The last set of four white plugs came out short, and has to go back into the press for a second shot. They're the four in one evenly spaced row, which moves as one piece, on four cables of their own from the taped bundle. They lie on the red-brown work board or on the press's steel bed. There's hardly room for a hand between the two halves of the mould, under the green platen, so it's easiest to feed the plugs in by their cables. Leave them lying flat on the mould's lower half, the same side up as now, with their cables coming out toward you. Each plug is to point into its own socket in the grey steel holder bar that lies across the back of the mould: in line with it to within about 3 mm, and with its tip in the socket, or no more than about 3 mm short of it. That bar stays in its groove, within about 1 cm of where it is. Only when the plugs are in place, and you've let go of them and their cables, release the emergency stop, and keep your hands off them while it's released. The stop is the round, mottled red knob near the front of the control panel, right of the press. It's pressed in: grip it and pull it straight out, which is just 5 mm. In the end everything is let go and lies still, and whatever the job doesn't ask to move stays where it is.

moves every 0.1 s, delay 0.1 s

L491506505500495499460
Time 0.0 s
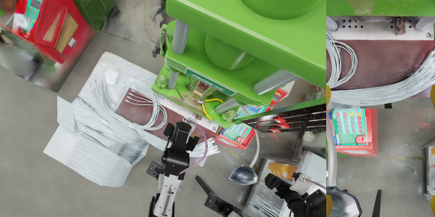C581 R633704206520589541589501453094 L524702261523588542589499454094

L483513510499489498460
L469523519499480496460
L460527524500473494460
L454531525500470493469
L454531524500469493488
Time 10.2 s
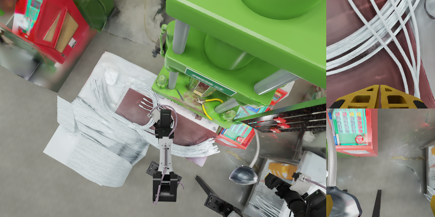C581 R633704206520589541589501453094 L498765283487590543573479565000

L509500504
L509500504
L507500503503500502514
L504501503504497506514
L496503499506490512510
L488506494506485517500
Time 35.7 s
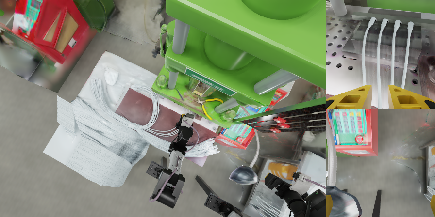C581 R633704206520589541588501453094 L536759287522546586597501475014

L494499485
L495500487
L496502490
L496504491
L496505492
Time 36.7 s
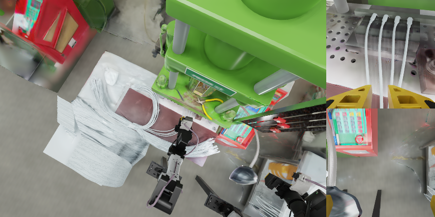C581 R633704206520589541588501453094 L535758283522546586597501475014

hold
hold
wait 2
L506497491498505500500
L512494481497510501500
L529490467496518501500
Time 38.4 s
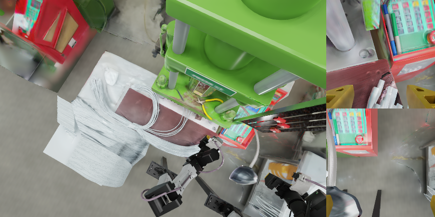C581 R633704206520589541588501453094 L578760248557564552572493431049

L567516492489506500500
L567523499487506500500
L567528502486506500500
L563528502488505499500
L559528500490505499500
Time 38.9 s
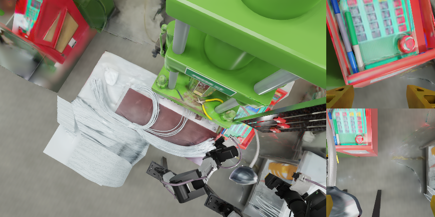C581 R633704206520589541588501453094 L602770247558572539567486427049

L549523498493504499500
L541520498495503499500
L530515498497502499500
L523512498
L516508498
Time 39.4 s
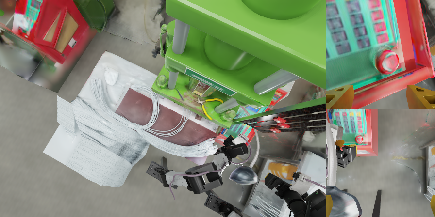C581 R633704206520589541588501453094 L617778247559574533565481427049

L512505499
L510503499
L510503500
L510503500
L509503499
L506504498
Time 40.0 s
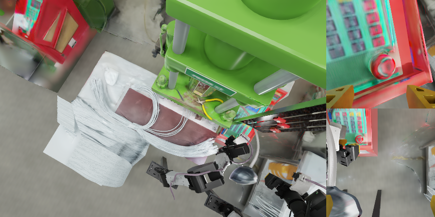C581 R633704206520589541588501453094 L620778247559573533565480427049

L504503498
L502501499
hold
hold
hold
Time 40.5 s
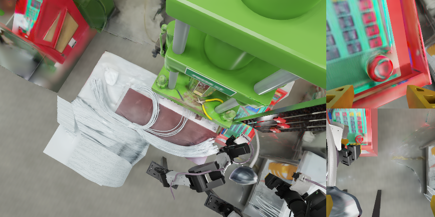C581 R633704206520589541588501453094 L621779247559574532565480426049

hold
L506507503501498501500
L511512505502497502500
L513515505502497503500
L508512506502496503500
L505508508503496502500
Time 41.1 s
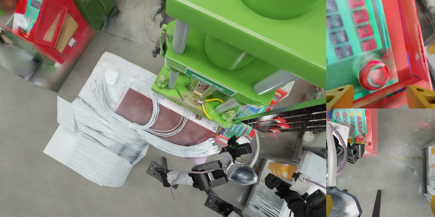C581 R633704206520589541588501453094 L625783247558575532565481426049

L504506509504495501500
L503507509504496502500
L502508508503496502500
L502506508503496502500
L502506507503496502500
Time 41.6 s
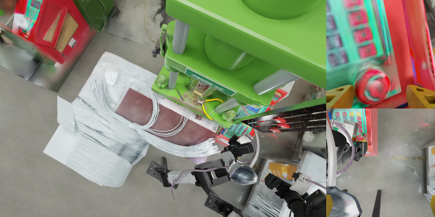C581 R633704206520589541588501453094 L627786249556575534567483428049

L501506507503496502500
L500504505503497502500
L498502505503497501500
L498501505503498501500
L498500505502498501500
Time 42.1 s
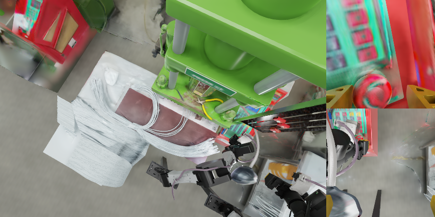C581 R633704206520589541588501453094 L628788249555576535568484428049

L498500504502498501500
L498500504502498501500
L498501504
L498501503
L499501502
hold
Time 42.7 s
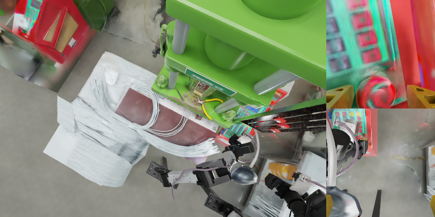C581 R633704206520589541588501453094 L628788250554575538569486429049

hold
hold
hold
L500500500500500500480
L500500500500500500480
L500500500500500500490
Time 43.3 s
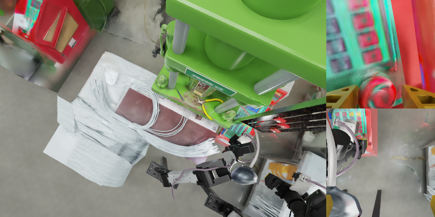C581 R633704206520589541588501453094 L628788251553575538570487430038

L501500498500501499495
L501500498500501499495
L501500498499500499495
L500498497499500499505
L500495496
L499493495
L499492495
L499492495
L499492495
L499492495
L499492495
L499492495
L499492495
L499493495
L499494496
L500497497
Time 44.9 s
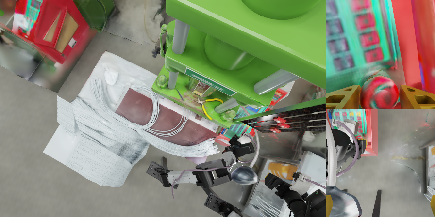C581 R633704206520589541588501453094 L627787250553575539570487430035

L500497498
L500498498499501500515
L500498498500500500515
L496492499499501498509
L490488503499502497500
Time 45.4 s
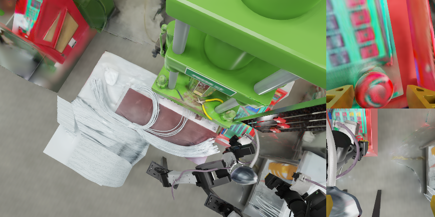C581 R633704206520589541588501453094 L627786248553576537570486430049

L484479501498503495500
L483471499498505494500
L488478502499504495500
L495488508500502497500
L497500511
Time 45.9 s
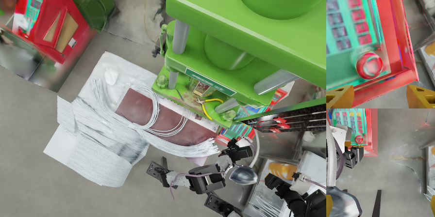C581 R633704206520589541588501453094 L623777243559574532565479427049

L496506511
L495506512
L495506513
L496506511
L498505506
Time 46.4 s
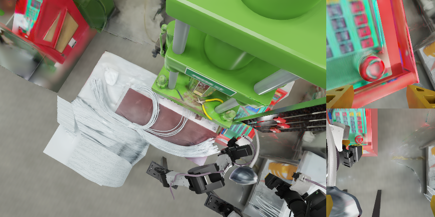C581 R633704206520589541588501453094 L622777245560574532565478427049

L500505501
L500505500
L500505500
L500505500
L500506500
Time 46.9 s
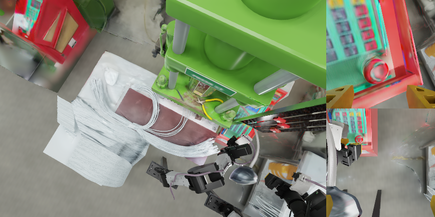C581 R633704206520589541588501453094 L622776246560573532565479426049

L500505500
L500503500
hold
hold
hold
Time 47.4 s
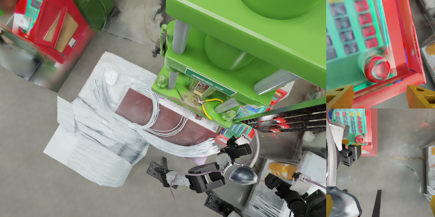C581 R633704206520589541588501453094 L621778246559574532565480427049

hold
hold
hold
hold
hold
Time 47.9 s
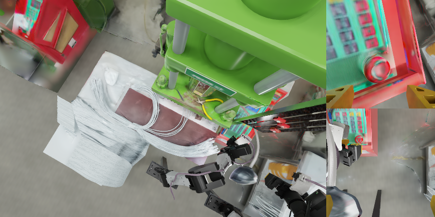C581 R633704206520589541588501453094 L622778246559574532565480427049

hold
hold
hold
hold
hold
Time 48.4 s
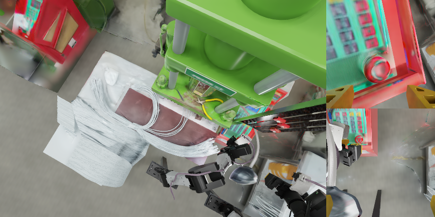C581 R633704206520589541588501453094 L622778246559574532565480427049

done
